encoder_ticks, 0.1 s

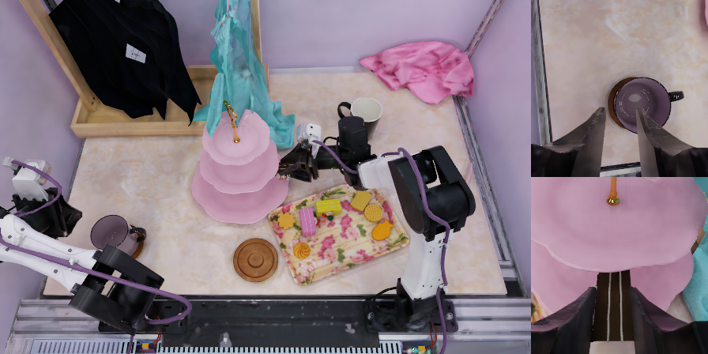R joints 20 109 50 35 -63 -25, 349 -28 95, 9 98 -17, 100 -8 5, 32. L joints 68 62 61 -73 52 64, 175 431 206, 79 -14 -60, -11 -99 8, 29. Camera -180 -23 954, 50 4 -86, 1 -100 -5
2271,3285,2618,2451,1327,1768,32,2819,2758,2744,1221,2635,2773,29

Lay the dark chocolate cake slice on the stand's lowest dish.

2293,3349,2620,2516,1354,1797,0,2819,2758,2744,1221,2635,2773,30
